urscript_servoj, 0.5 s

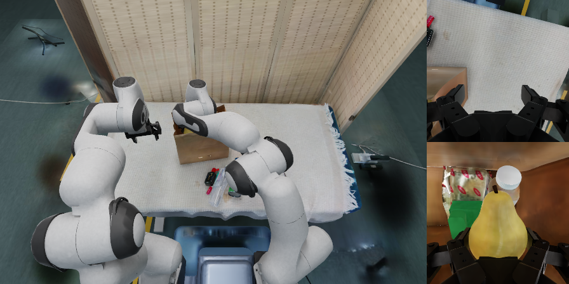R joints 34 38 -2 -82 11 124 147, 614 161 172, -2 15 -99, -24 96 15, 71. L joints -10 -19 18 -133 7 114 127, 443 326 330, -1 0 -100, -22 98 1, 79. Camera -131 27 1205, 55 1 -84, 4 -100 1
servoj([0.5847, 0.6685, -0.0433, -1.4317, 0.1991, 2.1616, 2.5590]) # right
rq_move(43) # right
servoj([-0.1671, -0.3358, 0.3102, -2.3204, 0.1138, 1.9895, 2.2134]) # left
rq_move(17) # left

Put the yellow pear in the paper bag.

servoj([0.5841, 0.6992, -0.0381, -1.4516, 0.2081, 2.2248, 2.5565]) # right
rq_move(163) # right
